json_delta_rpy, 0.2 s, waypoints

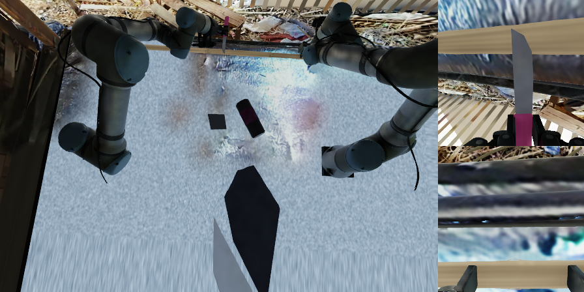R 527 -427 5, 1 0 -100, -1 -100 0, 88. L 604 11 40, 35 -50 -79, 20 87 -46, 20. Camera -162 -10 1109, 18 1 -98, 7 -100 0

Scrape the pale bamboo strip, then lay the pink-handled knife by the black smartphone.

{"right": {"rotation": {"roll": -0.2, "pitch": 0.3, "yaw": 0.1}}, "left": {"position": {"x": -0.1, "y": 17.4, "z": 1.0}, "rotation": {"roll": -0.2, "pitch": -0.3, "yaw": -0.2}, "grip": 0.00}}
